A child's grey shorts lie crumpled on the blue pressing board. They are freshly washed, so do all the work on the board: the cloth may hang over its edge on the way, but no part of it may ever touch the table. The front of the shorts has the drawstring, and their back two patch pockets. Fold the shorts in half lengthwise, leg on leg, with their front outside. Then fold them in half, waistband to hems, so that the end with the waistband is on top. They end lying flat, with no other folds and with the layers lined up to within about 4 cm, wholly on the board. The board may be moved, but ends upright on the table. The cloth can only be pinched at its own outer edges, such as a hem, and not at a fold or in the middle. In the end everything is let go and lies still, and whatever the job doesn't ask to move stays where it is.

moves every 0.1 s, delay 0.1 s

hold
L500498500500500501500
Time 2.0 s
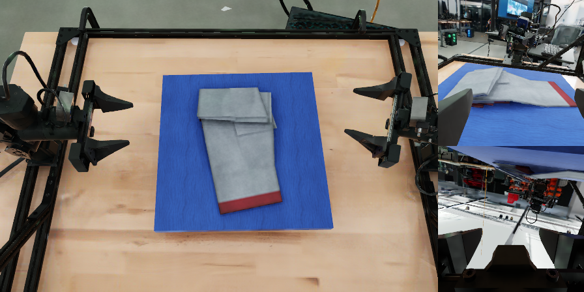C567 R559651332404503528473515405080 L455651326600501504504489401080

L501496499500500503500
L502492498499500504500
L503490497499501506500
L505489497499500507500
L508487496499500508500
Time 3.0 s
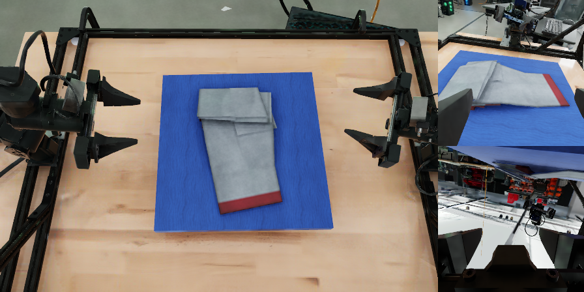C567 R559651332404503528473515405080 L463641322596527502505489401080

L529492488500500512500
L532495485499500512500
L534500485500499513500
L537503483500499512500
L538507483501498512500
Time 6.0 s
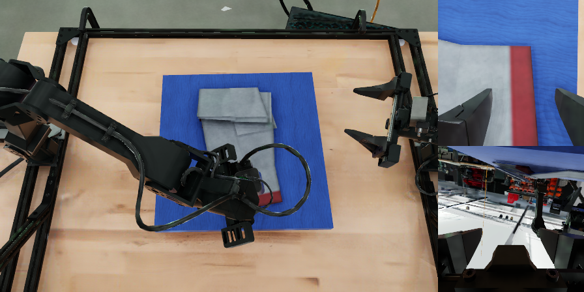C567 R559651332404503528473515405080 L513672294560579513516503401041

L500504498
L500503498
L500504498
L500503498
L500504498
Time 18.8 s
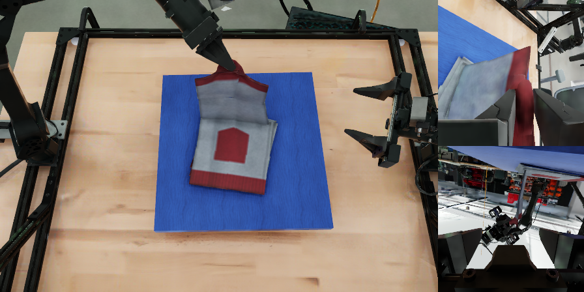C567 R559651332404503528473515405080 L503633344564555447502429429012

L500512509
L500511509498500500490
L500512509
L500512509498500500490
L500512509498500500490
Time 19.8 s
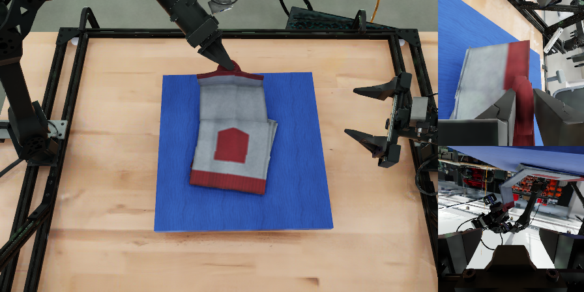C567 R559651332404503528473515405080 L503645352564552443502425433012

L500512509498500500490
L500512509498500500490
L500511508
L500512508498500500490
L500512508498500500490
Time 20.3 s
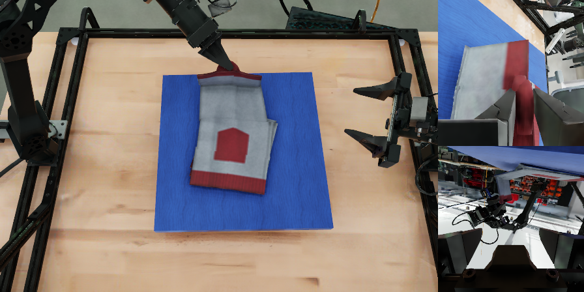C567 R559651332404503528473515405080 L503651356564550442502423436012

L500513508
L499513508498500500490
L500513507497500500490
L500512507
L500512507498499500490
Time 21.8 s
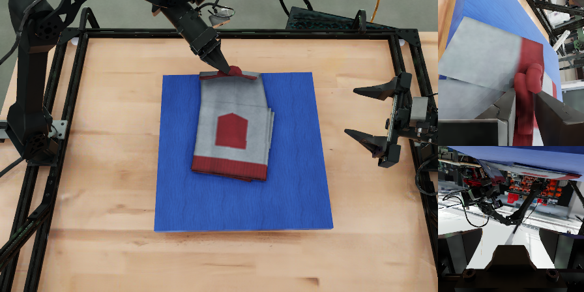C567 R559651332404503528473515405080 L503667364564545438502418443012

L500506503
L500506502
L500506503
L500505502
L500504503
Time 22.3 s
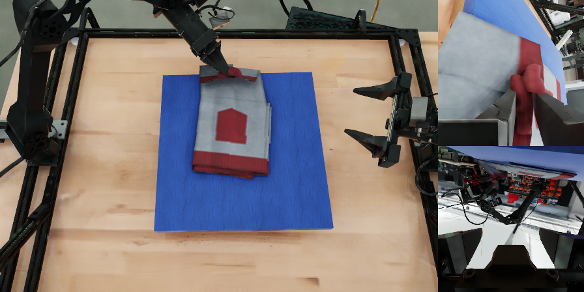C567 R559651332404503528473515405080 L503669365564545438502418443012

L499505502
L500505502
L500505502
L500504503
L500505503499500500490
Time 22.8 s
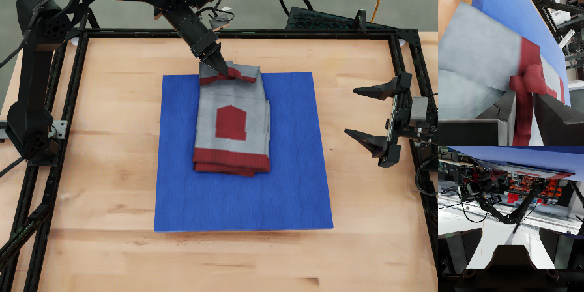C567 R559651332404503528473515405080 L502671366564544438502418443012

L500505503
L500503502
L500501502
hold
hold
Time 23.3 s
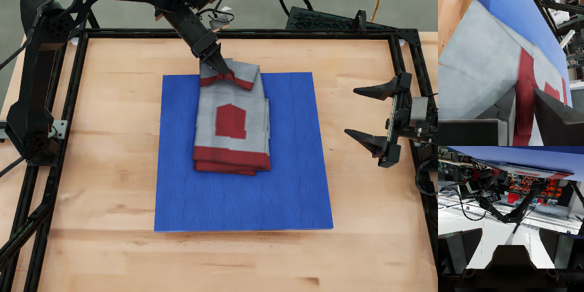C567 R559651332404503528473515405080 L503673367564544437502417444012

hold
hold
hold
L500500500500500500525
L499499501500500500525
L496490503500500500523
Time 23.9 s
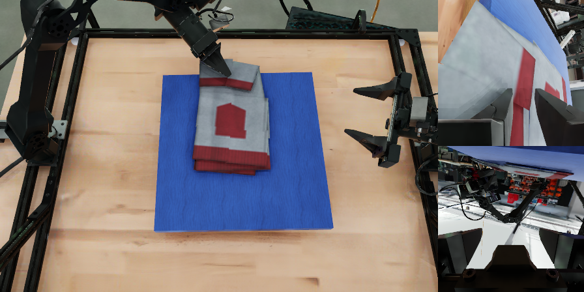C567 R559651332404503528473515405080 L503672367565543437501417444031

L492483507500500500508
L480472502
L471464496
L466462492
L466461492
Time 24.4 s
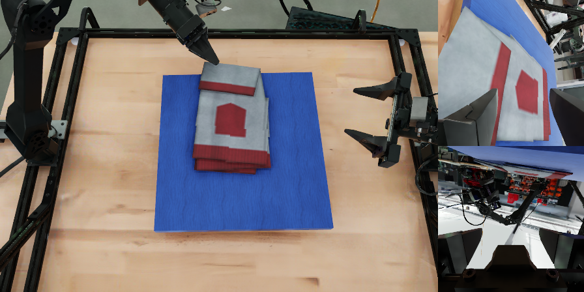C567 R559651332404503528473515405080 L492659367565544437501417444039

L466462492
L466462492
L480477494
L494491498
hold
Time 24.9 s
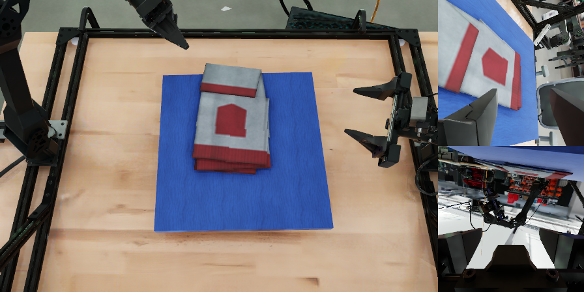C567 R559651332404503528473515405080 L481645365565543437501417444039

hold
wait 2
L500499497501500501500
L499501491502501503500
L498504482504503506500
L496506474506505508500
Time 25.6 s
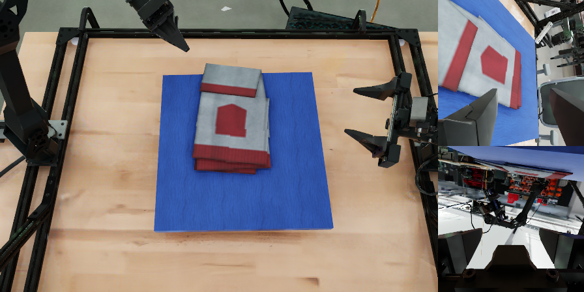C567 R559651332404503528473515405080 L480645362562547437503419442039

L494507467508506511500
L491509462510507513500
L487510460513507514500
L483511460516506514500
L480511462518504513500
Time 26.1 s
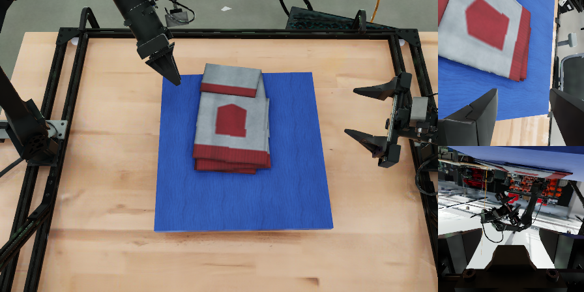C567 R559651332404503528473515405080 L474649343541571443510434426039

L477512464520503511500
L474511468522502509500
L473510474523501506500
L472507479524499503500
L474504485524497499500
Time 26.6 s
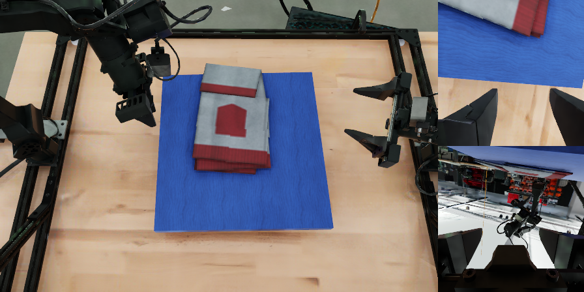C567 R559651332404503528473515405080 L461654328528592473513469406039

L475502491522496495500
L478500495520495492500
L481498498519494489500
L483496500516494486500
L485495502513494484500
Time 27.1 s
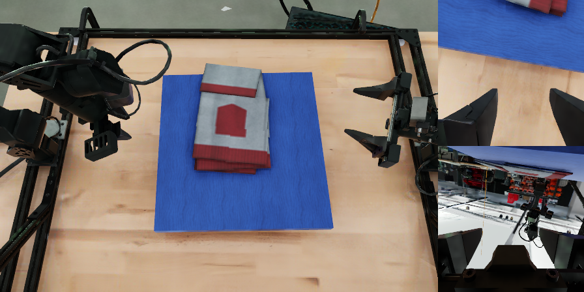C567 R559651332404503528473515405080 L450654326543590509519501402039

L488494504510494484500
L490493504508494484500
L492493504505494484500
L494493503504495485500
L495495503502496487500
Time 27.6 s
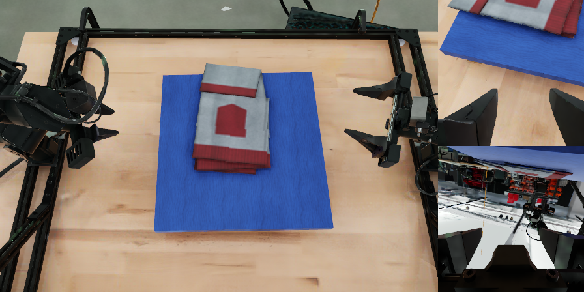C567 R559651332404503528473515405080 L446651328565572525529507404039

L496495503501497489500
L497497502500498492500
L498498501500499495500
hold
hold
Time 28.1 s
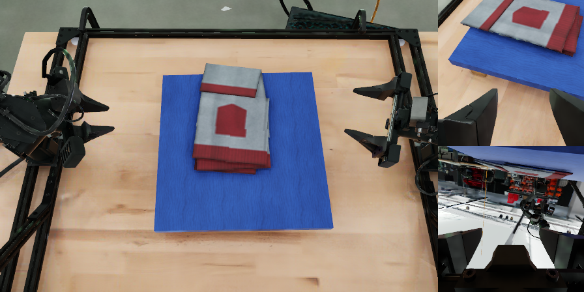C567 R559651332404503528473515405080 L445649328572564527532504405039

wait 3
R500499500
R500496501499500500500
R499493501497500499500
R499487500495500498500
R499483500494500498500
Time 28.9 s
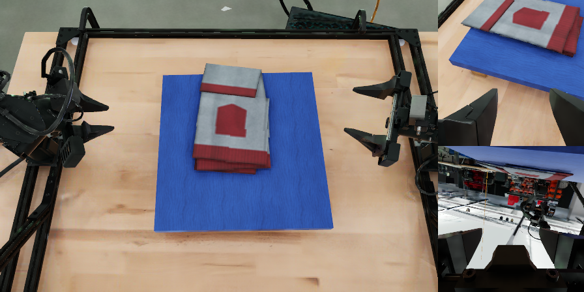C567 R559650333404506528473513405080 L445649328572563527532504405039

R497481501493501497500
R495478501491501497500
R493476501490501496500
R490476501489501495500
R487474501488502495500
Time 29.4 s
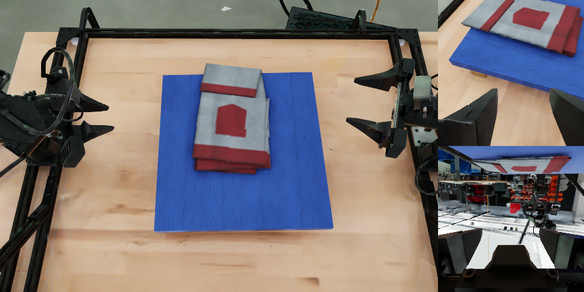C567 R556641333406518528471501404080 L445649328572563527532504405039

R483474501486502495500
R479474501485503494500
R475475502484504494500
R470477503483505494500
R466481506482506493500
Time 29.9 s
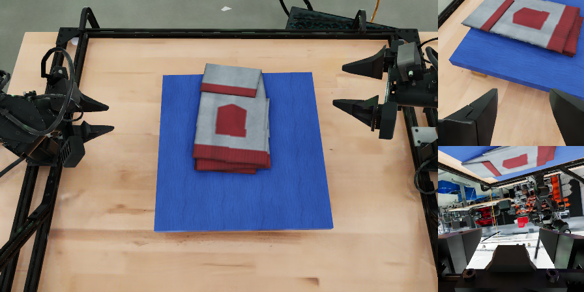C567 R545630335410535528464480409080 L445649328572563527532504405039

R463485506482507492500
R461488508482508493500
R458491510481509493500
R456496513480510493500
R455501513481510493500
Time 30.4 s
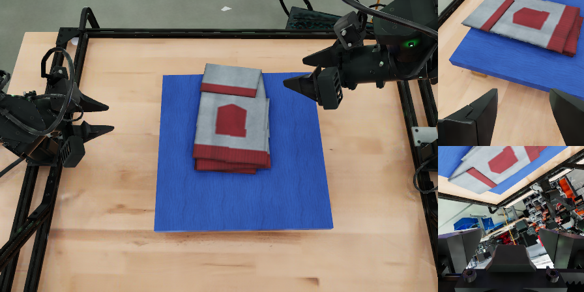C567 R525629340421557525447459426080 L445649328572563527532504405039

R455507515481511493500
R456512518481512493500
R458516520481512493500
R460520520482512494500
R463524521483513494500
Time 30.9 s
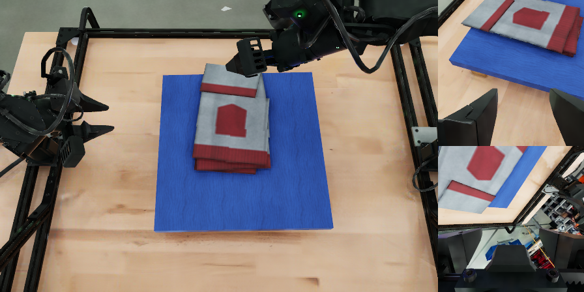C567 R504637350434573519428447455080 L445649328572563527532504405039

R466526521483513494500
R470527521484513494500
R474529521485512494500
R477529520486512495500
R481528518488511495500
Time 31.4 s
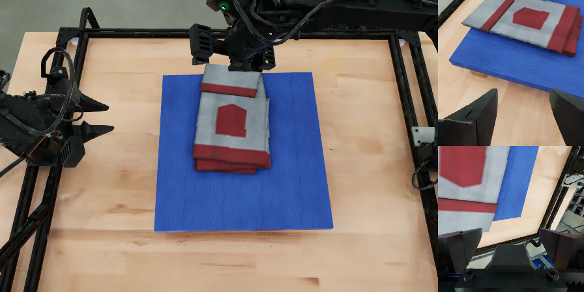C567 R491654361447584512415448487080 L445649328572563527532504405039

R485526516489510496500
R488523514491509497500
R490520512492508497500
R492515509494506498500
R494510506496504499500
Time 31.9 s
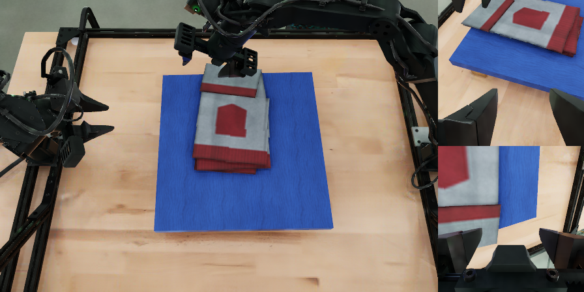C567 R487667367454589507412454509080 L445649328572563527532504405039

R496505504497503500500
R498500502
R499497500
R499497501
R498498500
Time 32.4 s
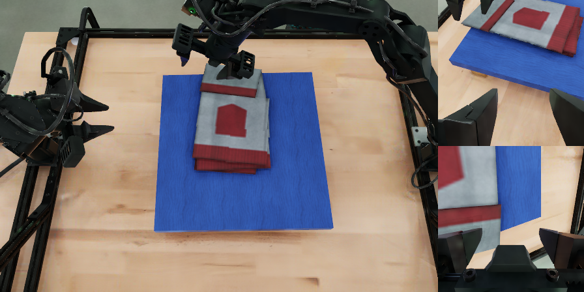C567 R486669368455589506412455512080 L445649328572563527532504405039

R499498501
hold
hold
hold
hold
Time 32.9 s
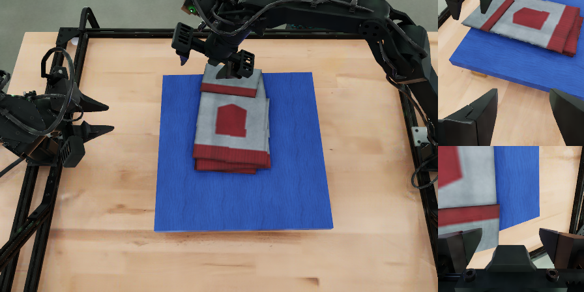C567 R486668368455589506412454512080 L445649328572563527532504405039

hold
R500501500500500500464
R500504500500499500464
R500505499500500500475
R500504500500500500493
R500503501
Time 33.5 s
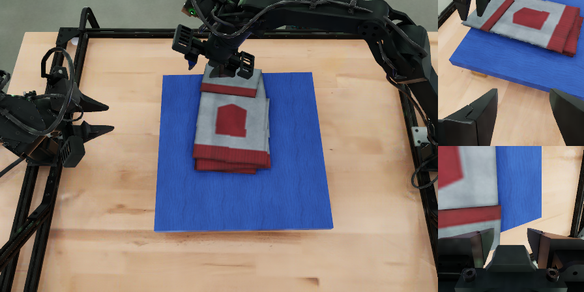C567 R486670368455589505412454512044 L445649328572563527532504405039

R501503501
R501505500
R500504500
R499502501
R500503501
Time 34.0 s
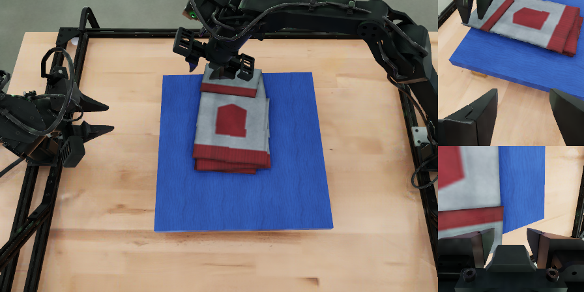C567 R486671368455589505412454512044 L445649328572563527532504405039

R500505500
R500505499
R500504501
R500504500
R500503500
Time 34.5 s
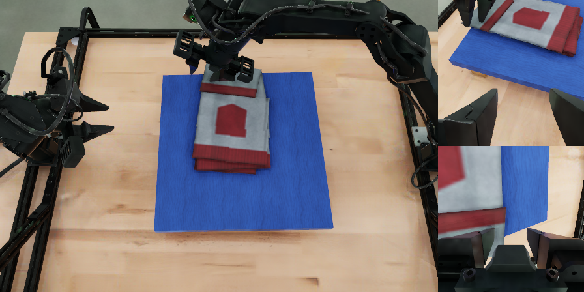C567 R486674368455589505412454512044 L445649328572563527532504405039

R500504501
R501505500
R501505501
R500500500
hold
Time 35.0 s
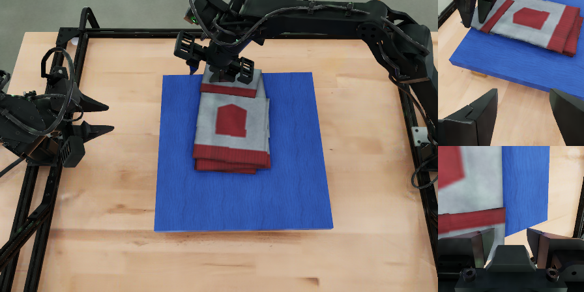C567 R486674368454589506412453512043 L445649328572563527532504405039

hold
hold
R500503500500500500472
R500504501500500501472
R500504500500500500466
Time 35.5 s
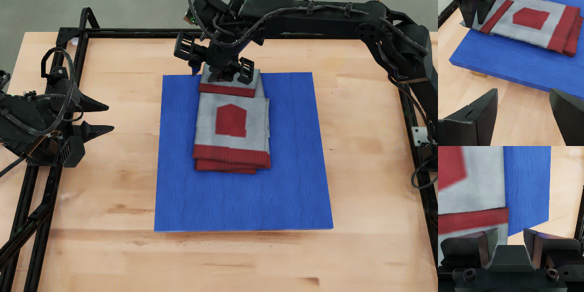C567 R486675368454589505412454512019 L445649328572563527532504405039

R500503500500500500481
R500501499500500500490
R500500500500500501490
R500500500500500500490
hold
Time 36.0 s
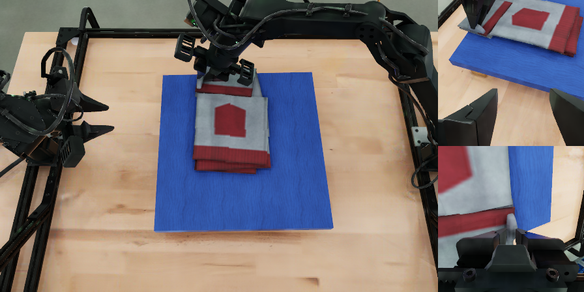C567 R486676368454589506412453512010 L445649328572563527532504405039

hold
hold
hold
R498497495500498502490
R496494491500496504490
R495492486500494505490
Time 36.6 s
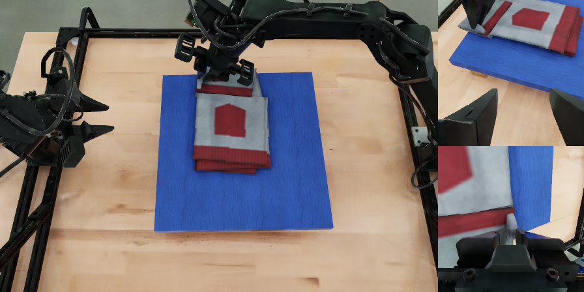C567 R485675366452588505413452510010 L445649328572563527532504405039

R496492486500494505490
R497494490501496503490
R494494492501497503490
R491493492500497504490
R489493490500497504490
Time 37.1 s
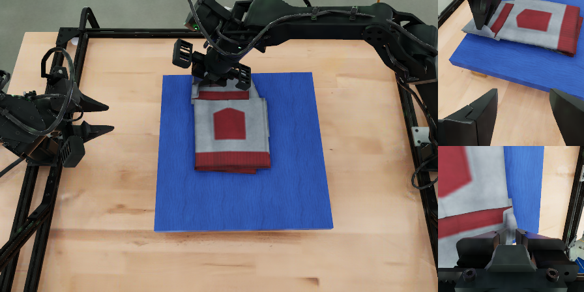C567 R482672361446584501416446503010 L445649328572563527532504405039

R489493491500497504490
R489494489500497503490
R491495494500498503490
R493484493500498504490
R494474491500497506490
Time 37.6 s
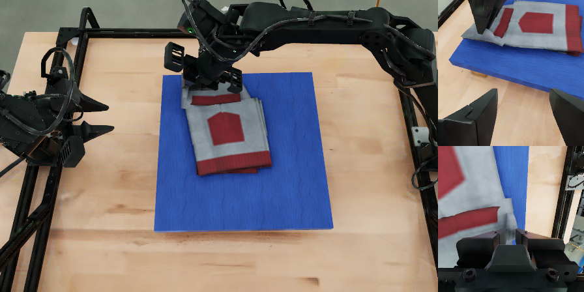C567 R477669358442581499419442500010 L445649328572563527532504405039

R503466495500498505490
R512465498
R521468500
R525471501500501500490
R528474501
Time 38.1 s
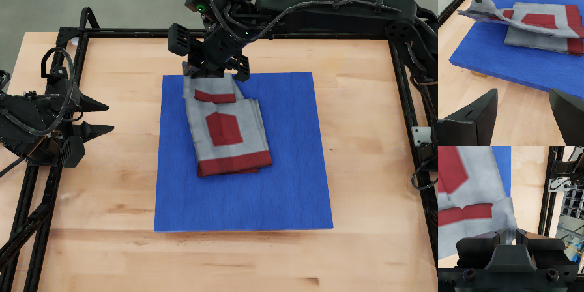C567 R483653356438578499422438499010 L445649328572563527532504405039

R529477501
R518486500
R506495499
hold
hold
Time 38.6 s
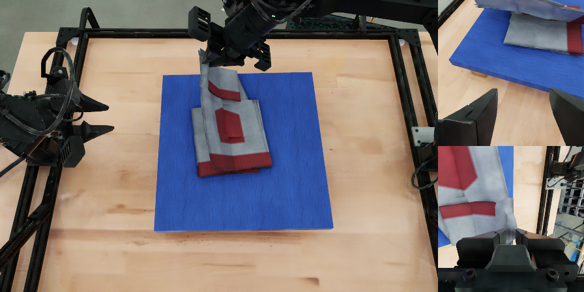C567 R490647357438578499422438499010 L445649328572563527532504405039

hold
hold
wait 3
R505497500
R510493500
R513492499
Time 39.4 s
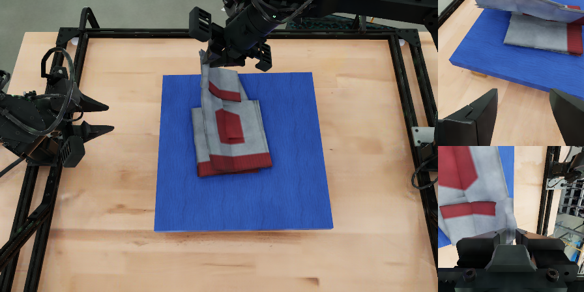C567 R492645357438578499422438500010 L445649328572563527532504405039

R514493500
R514492500
R512494500
R512494499
R513495500
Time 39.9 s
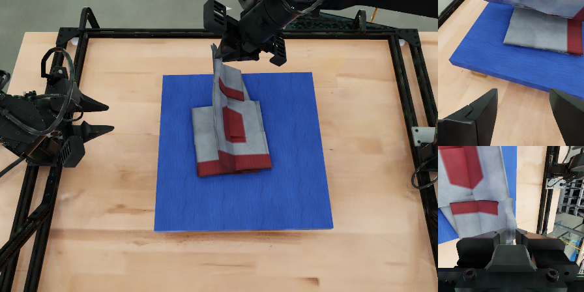C567 R498641357438578499422438500010 L445649328572563527532504405039

R514495500
R514495500
R515494500
R512495499
R513497499
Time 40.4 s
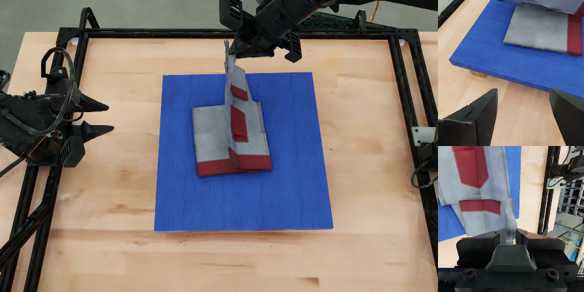C567 R505639356438578499422438500010 L445649328572563527532504405039

R514498500
R515499500
R515499500
R515499500
R513499500
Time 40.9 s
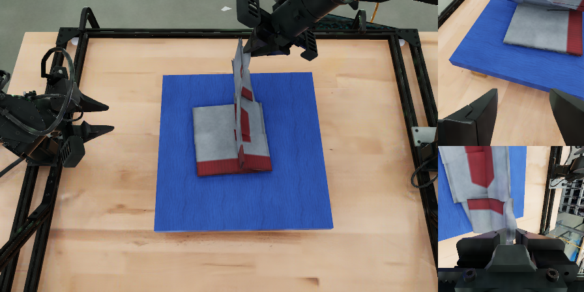C567 R512638356438578499422438500010 L445649328572563527532504405039

R513500499
R514502500
R515502500
R515503499
R515502500
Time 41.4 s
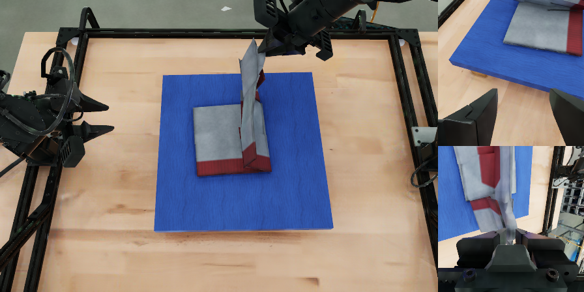C567 R519638356438578499422438500010 L445649328572563527532504405039

R513502501
R513503501
R514505500
R514505500
R514505500
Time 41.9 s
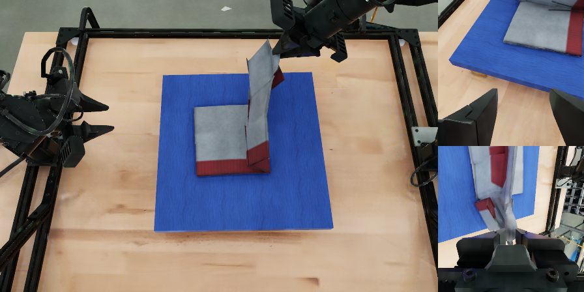C567 R526640356437578499422437500010 L445649328572563527532504405039

R514505500
R512505500
R512506500
R512507500500500502490
R513508500
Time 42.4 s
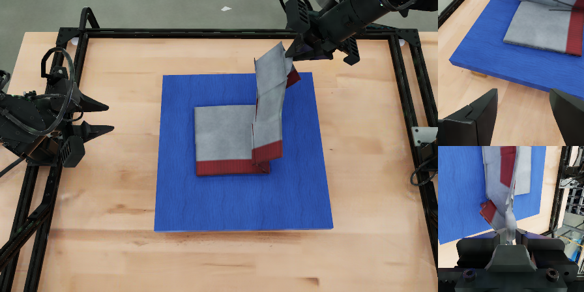C567 R532642356437578499422437500010 L445649328572563527532504405039

R513507500500500502490
R513506500500500502490
R511506500
R511507500500500503490
R510509499500500503490
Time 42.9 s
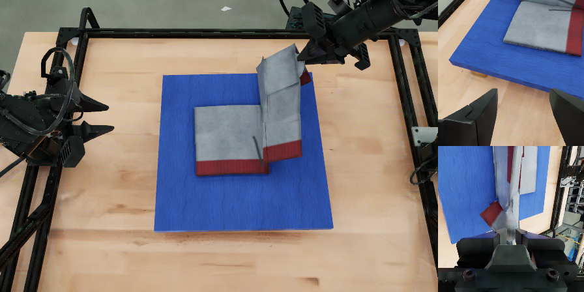C567 R538646356434575499425434500010 L445649328572563527532504405039

R511511501500500503490
R510510500500500503490
R511511500500500503490
R509508499500500503490
R508510499500499503490
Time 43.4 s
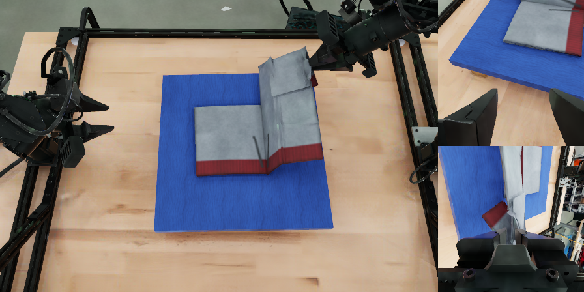C567 R544650356430571499429430501010 L445649328572563527532504405039

R508512500
R508513500500500502490
R508513500500500503490
R508513500
R507511500500500502490
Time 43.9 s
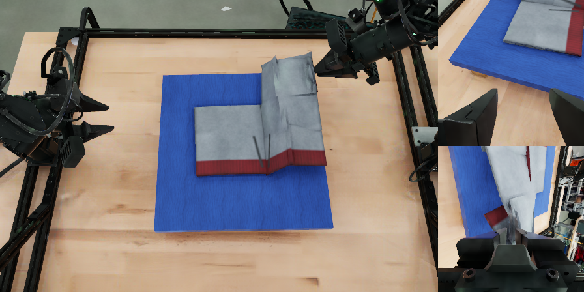C567 R548656356427568499432427501010 L445649328572563527532504405039

R505511500500500503491
R504513500500500503491
R504513499500500503490
R504513499500500503491
R503511500500500503491
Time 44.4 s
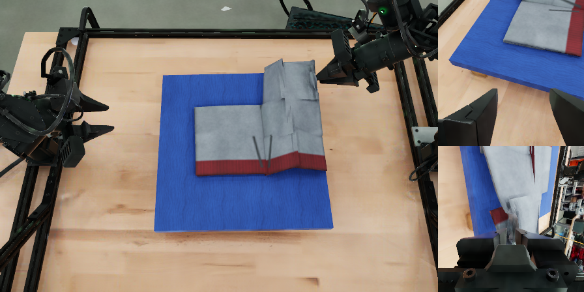C567 R550662356423564499436423501010 L445649328572563527532504405039

R503510500500499503491
R503508500
R502508500
R501508500500500501491
R500508500
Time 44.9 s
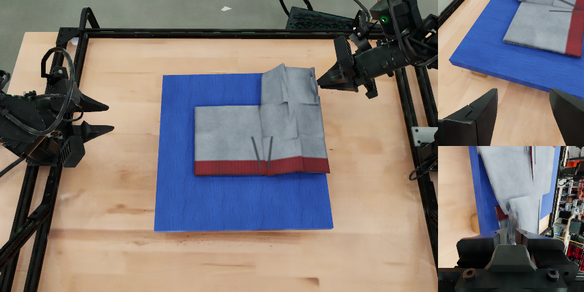C567 R551666356421562499438421501010 L445649328572563527532504405039

R500507500500500501491
R501506500
R501505499500500501491
R500505500
R500505500
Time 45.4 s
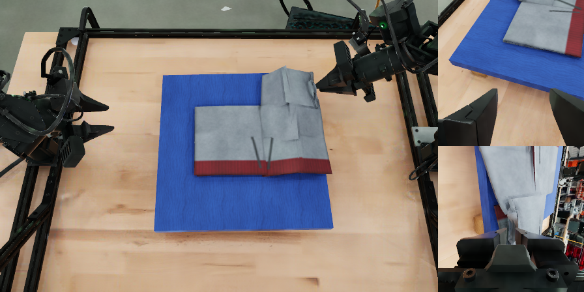C567 R551669356420560499440420500010 L445649328572563527532504405039

R501505500
R501505500499500501491
R500504499
R500504500
R501505500
